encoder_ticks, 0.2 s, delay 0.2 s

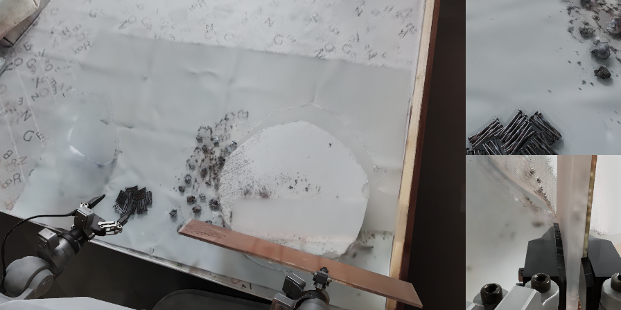R joints -115 50 26 136 -62 -40 -42, 228 -285 178, 51 -15 -85, 84 -11 53, 10. L joints 120 -50 -42 -114 -32 0 8, 301 320 189, 78 -23 -57, -28 -96 0, 100. Camera 172 -208 1119, 32 22 -92, 21 -97 -16
741,2619,2340,3594,1344,1589,1574,10,3416,1483,1575,748,1684,2042,2136,100

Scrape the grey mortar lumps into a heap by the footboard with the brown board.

800,2667,2328,3630,1272,1577,1335,0,3416,1483,1575,748,1684,2042,2136,100
